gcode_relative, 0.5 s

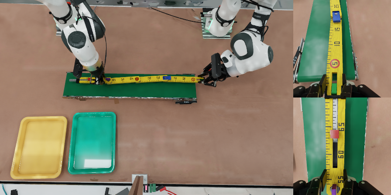R 460 -220 131, 2 5 -100, -100 1 -2, 34. L 448 330 130, -5 -58 -81, -100 4 3, 34. Camera 865 19 1036, -32 1 -95, -1 100 1

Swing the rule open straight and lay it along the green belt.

T1 G91 G1 X0.2 Y-8.7 Z-10.3 A0.2 B-0.2 C0.0 S0.1
T2 G91 G1 X-0.4 Y-22.3 Z-9.2 A0.2 B0.0 C-0.1 S0.4
